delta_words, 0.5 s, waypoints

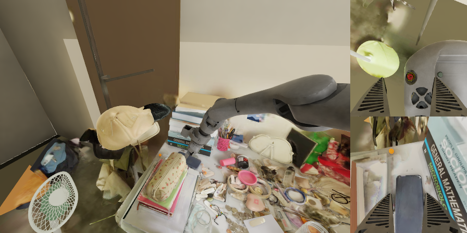R 62 624 586, -31 93 20, 53 0 85, 83. L -228 901 114, -1 98 18, 100 0 1, 119. Base. Camera 645, 0 51 86, 100 0 0

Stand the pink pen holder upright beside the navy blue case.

R right 40 up 42 near 21 tipaway 0 open 6 L right 0 tipaway 1 cw 1 close 1 B500500501
